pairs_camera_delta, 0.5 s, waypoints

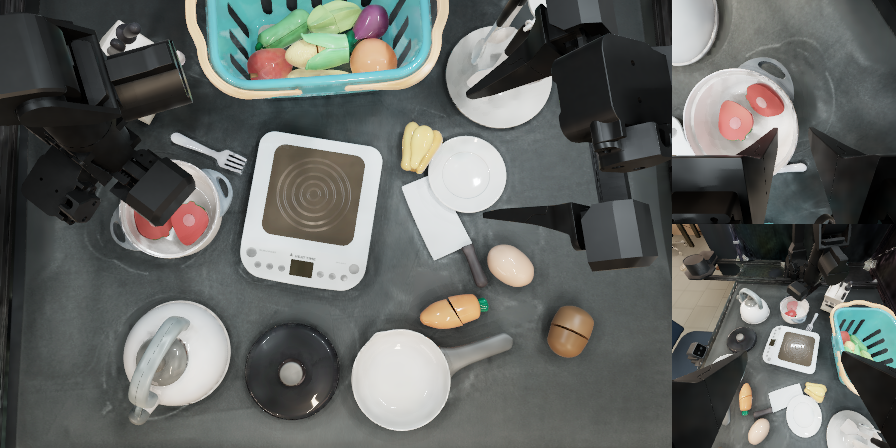R 113 -52 404, -76 16 63, -10 -99 14, 86. L -237 -54 649, -3 29 96, -80 -58 15, 29. Camera 706, 0 -12 -99

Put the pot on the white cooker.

R: position x=+0 y=+0 z=+0 | L: position x=-1 y=+2 z=+18 rotation rx=+0.0 ry=+0.1 rz=-0.2 grip=-6
